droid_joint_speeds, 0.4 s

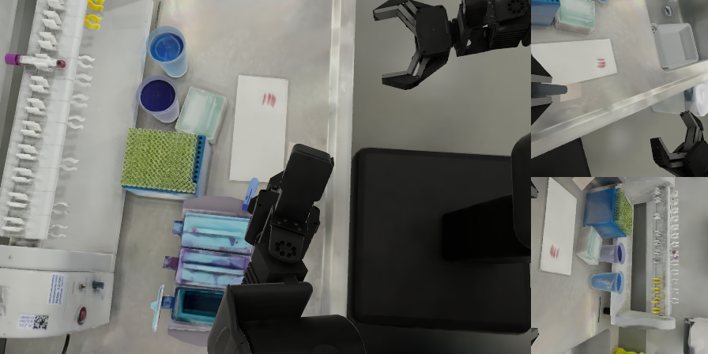R joints 71 -7 -6 -149 -8 2 5, 255 -229 132, 96 13 -25, 13 -99 -1, 107. L joints 45 154 26 -115 79 -10 -28, 379 19 204, -9 -64 -76, -96 25 -9, 13. Camera 405 140 879, 1 -19 -98, -100 -6 0

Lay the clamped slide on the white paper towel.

[0.00, 0.00, 0.00, 0.00, 0.00, 0.00, 0.00, 0.00, 0.42, -0.20, -0.01, -0.17, 0.03, -0.23, 0.77, 0.90]
